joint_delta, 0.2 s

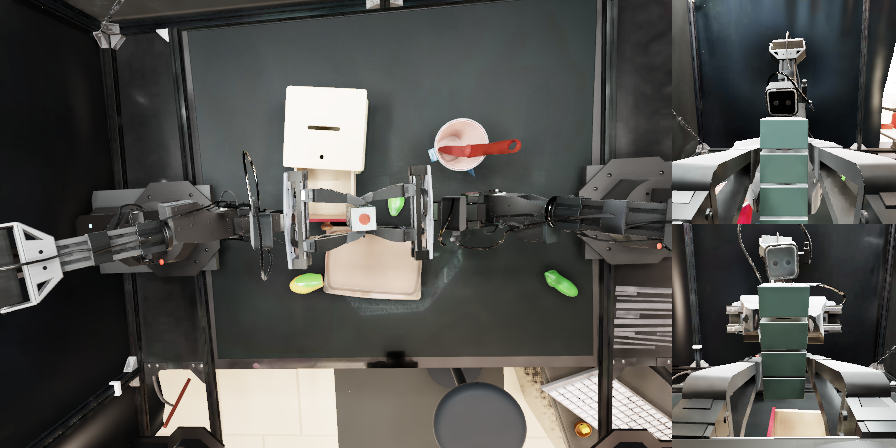R joints -5 12 41 -7 -63 2, 32 51 226, 0 99 17, 100 0 0, 36. L joints 7 -12 60 10 -56 -5, 32 53 264, 1 -99 17, -100 -1 0, 36. Camera 97 20 901, -11 10 -99, -5 -99 -10

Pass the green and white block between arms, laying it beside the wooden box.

R501500500504500498532 L499500497500503500464
